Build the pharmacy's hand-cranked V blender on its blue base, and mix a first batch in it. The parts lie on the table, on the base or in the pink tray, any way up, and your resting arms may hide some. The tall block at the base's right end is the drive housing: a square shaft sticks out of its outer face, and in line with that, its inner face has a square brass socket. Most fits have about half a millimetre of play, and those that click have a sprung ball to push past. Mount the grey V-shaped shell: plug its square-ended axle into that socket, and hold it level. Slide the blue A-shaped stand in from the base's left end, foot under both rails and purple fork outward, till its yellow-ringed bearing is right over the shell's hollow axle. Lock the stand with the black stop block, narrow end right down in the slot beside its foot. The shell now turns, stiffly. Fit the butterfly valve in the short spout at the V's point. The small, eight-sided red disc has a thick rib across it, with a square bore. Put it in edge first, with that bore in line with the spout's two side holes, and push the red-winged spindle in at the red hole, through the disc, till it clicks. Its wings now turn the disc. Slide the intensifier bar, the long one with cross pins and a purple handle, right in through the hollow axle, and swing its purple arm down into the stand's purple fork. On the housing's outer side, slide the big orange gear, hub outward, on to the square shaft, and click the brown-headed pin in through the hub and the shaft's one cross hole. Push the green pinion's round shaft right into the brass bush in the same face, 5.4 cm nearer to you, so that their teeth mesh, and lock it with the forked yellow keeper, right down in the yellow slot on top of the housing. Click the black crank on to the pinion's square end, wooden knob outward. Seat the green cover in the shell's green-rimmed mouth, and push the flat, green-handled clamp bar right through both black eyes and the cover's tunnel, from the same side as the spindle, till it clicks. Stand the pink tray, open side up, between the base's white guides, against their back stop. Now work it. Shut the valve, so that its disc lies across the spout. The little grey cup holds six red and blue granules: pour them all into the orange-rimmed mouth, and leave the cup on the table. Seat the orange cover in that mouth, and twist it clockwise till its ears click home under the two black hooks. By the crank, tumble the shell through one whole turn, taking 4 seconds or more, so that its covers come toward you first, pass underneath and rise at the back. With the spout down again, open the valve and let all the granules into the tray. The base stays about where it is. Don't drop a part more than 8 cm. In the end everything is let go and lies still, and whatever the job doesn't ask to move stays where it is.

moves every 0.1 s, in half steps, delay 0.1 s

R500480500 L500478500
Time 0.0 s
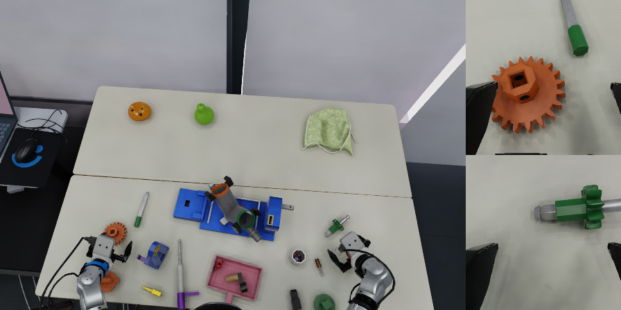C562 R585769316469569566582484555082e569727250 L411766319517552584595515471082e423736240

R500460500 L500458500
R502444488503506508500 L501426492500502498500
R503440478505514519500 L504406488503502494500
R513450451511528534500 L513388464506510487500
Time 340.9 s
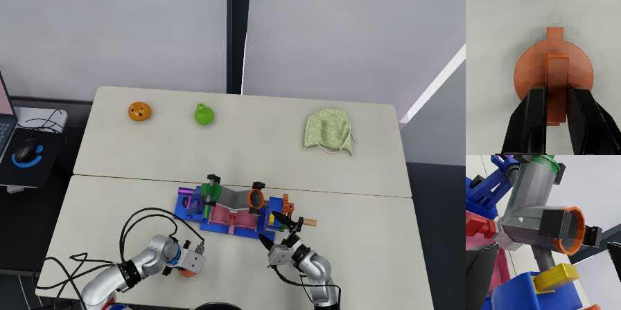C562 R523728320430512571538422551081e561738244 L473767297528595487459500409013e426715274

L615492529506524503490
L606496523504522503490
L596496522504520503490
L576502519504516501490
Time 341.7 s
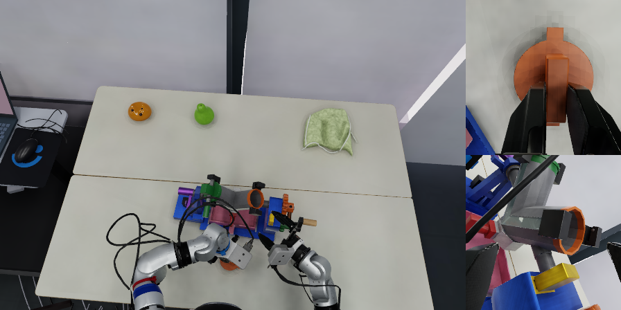C562 R523728320430512571538422551081e561738244 L498771302521596484444499417013e450721288

L514498500503506494490
L512496498
L510496497
L510496497
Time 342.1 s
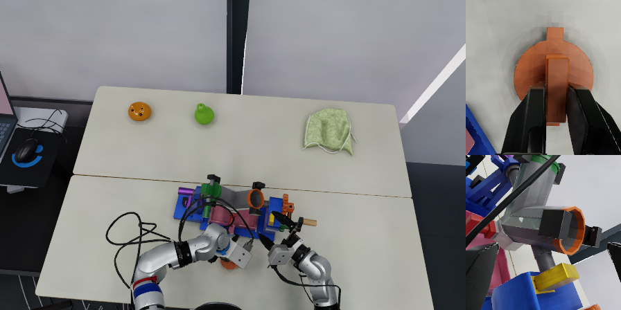C562 R523728320430512571538422551081e562738244 L499772303522596485443500418013e450721288

L508496497
L508496497
L510496497
R519486497496502499500 L508496497502502498516
R537474493494502499500 L507496497502502498516
R546478478475506503460 L508494497500502498513
R543492466459508504460 L512488500
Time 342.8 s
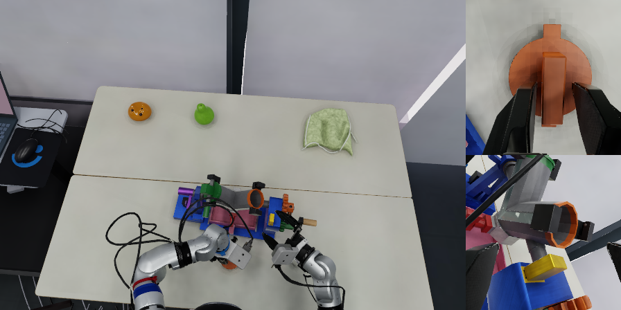C562 R528726320432516571538424553069e564736243 L498773302521596484444499417027e450721288

R522516461447512506464 L508468503
R501532462443512506483 L505448505503504496500
R483552461441512506494 L499420508503504494500
R475564462439512505500 L497404510503502494500
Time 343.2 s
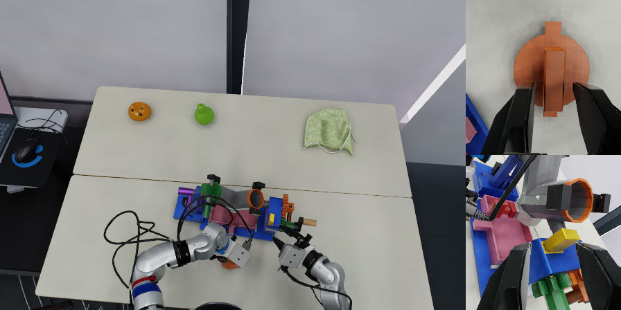C562 R529730313436537567543445571033e568732241 L497767304521597485443500418027e448717289

R461578462439514505500 L504382515503498482500
R455584463439514503500 L516368516503496468500e476434501
R443596461439514503500 L529356526505492448500e467444493
R437604463439512503500 L536354529507492436500
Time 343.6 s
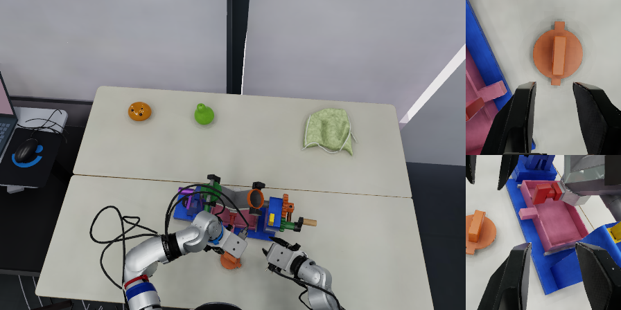C562 R521743308439556556550472582033e566732245 L496747308535593488448509415027e444710289

R432604466447510502500 L543360535509490426500
R436600470454508499500 L542362544513486423500
R443586478466506499500 L538376544513484421540
R447574486476504497500 L536384544513484423540
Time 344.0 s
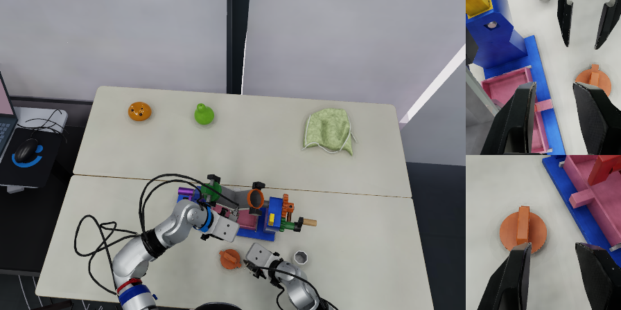C562 R509758303439567542554496584033e559738251 L503727314570571497464531412040e439708287

R460558494486504496500 L532400541513486427540
R466546497492502497500 L530412541512486429522
R482528497 L528442532513490439510
R492514499e501496506 L522462529512490445500
